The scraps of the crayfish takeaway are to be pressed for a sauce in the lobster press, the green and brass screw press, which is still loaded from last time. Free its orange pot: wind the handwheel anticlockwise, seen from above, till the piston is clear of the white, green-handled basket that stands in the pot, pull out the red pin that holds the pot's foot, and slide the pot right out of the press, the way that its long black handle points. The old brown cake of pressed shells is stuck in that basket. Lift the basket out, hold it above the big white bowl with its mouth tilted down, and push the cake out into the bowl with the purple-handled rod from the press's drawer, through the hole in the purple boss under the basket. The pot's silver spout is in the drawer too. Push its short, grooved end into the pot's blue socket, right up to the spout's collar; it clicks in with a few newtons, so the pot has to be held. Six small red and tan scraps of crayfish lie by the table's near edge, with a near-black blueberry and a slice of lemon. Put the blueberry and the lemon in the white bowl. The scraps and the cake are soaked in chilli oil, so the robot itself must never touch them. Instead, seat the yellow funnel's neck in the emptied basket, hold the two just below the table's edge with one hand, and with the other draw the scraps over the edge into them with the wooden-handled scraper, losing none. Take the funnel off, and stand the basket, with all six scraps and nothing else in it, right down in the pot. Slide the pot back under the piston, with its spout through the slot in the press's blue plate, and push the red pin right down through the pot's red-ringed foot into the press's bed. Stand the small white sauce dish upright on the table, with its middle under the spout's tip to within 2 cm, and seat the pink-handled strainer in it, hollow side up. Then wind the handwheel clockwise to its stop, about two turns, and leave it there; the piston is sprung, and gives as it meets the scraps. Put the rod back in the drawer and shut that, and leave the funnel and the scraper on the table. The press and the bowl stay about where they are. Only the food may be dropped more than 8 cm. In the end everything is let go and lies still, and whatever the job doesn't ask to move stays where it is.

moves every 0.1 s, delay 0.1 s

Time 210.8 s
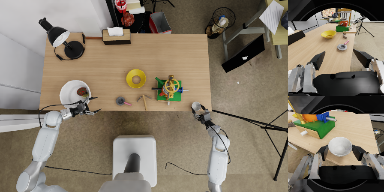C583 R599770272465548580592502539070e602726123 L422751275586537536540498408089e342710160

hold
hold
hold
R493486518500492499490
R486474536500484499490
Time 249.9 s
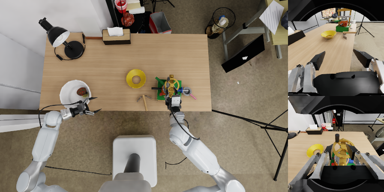C583 R541714295493546589600502506044e608687163 L422751275586537536540498408089e342710160

R514501471
R507502481
R505502485
R506502485
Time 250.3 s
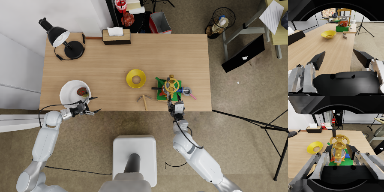C583 R545714286494545589600502506044e611687154 L422751275586537536540498408089e342710160

R507502485
R505502488
R504501490
R504501492
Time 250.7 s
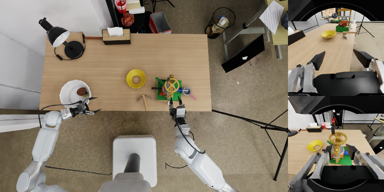C583 R547714281494545589600502506044e612687148 L422751275586537536540498408089e342710160

R504501493
R504501493
R504501493
R504501494
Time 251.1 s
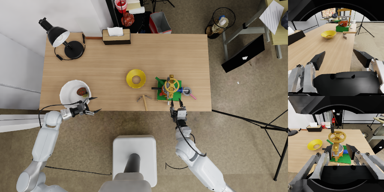C583 R548715278493545589600502506044e612686144 L422751275586537536540498408089e342710160

R502501497
R501501499
hold
hold
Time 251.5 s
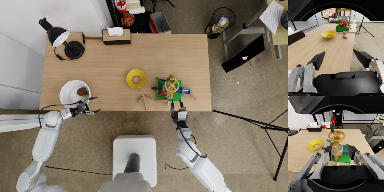C583 R549715278493545589600502506044e613686143 L422751275586537536540498408089e342710160

hold
hold
hold
hold
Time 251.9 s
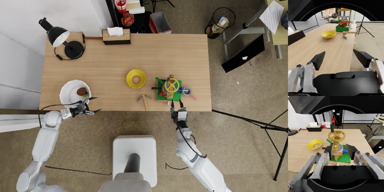C583 R549715278493545589600502506044e613686143 L422751275586537536540498408089e342710160

hold
hold
hold
hold
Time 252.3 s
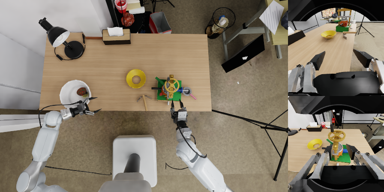C583 R549715278494545589600502506044e613686143 L422751275586537536540498408089e342710160

hold
hold
hold
hold
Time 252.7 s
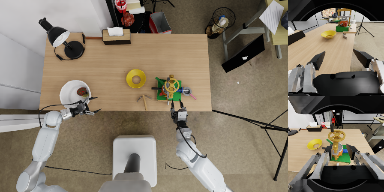C583 R549715278494545589600502506044e613686143 L422751275586537536540498408089e342710160

done
